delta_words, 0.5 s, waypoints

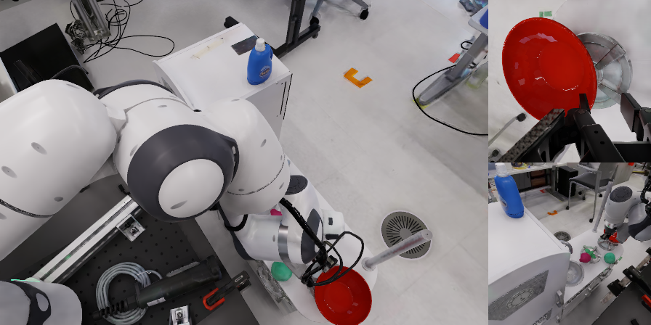R 213 917 176, 33 89 -31, -54 44 72, 37. Camera 1034, 0 88 48, 100 0 0

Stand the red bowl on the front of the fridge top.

R right 19 down 57 near 25 tipaway 0
